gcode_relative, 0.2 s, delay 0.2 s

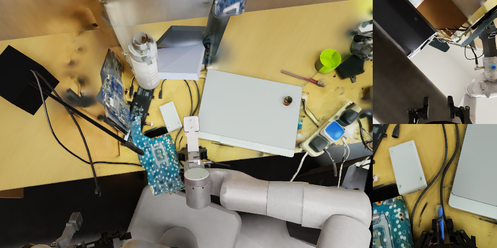R 349 56 18, 50 20 -84, 37 -93 0, 17. L 30 153 52, 50 -84 -19, 70 26 67, 33. Camera 189 24 1000, 23 7 -97, 30 -96 0

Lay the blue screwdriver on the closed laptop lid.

T1 G91 G1 X0.5 Y-0.3 Z0.0 A0.0 B-0.1 C0.0 S0.0
T2 G91 G1 X0.0 Y0.0 Z0.0 A0.0 B0.0 C0.0 S34.1
